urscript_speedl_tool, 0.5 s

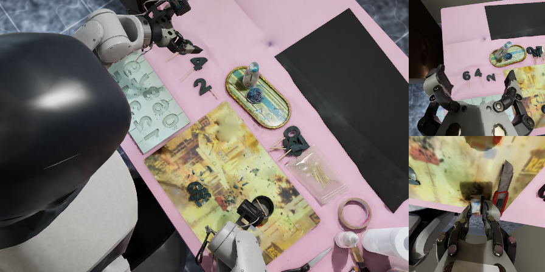R 66 1159 -19, 0 100 0, 78 0 -63, 24. L -37 985 539, 73 57 38, 46 -1 -89, 121. Camera 1206, 0 97 25, 100 0 0

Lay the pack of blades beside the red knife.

speedl(in_tool([-0.005, 0.018, 0.057, 0.00, 0.00, 0.01]), a=5) # right
rq_move(179) # right
speedl(in_tool([0.000, 0.000, 0.000, 0.00, 0.00, 0.00]), a=5) # left
rq_move(0) # left
